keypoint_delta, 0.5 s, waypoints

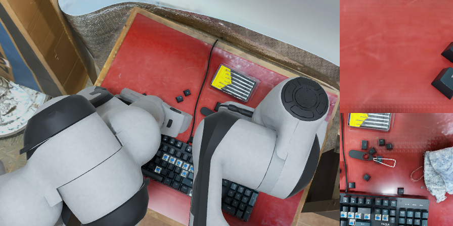R 185 863 165, -2 100 0, 94 2 -34, 78. L -30 1148 309, 18 89 41, 92 0 -40, 17. Camera 1166, 0 97 24, 100 0 0

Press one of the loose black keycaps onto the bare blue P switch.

R500500500496500501504500498 L500504501497499502505499499
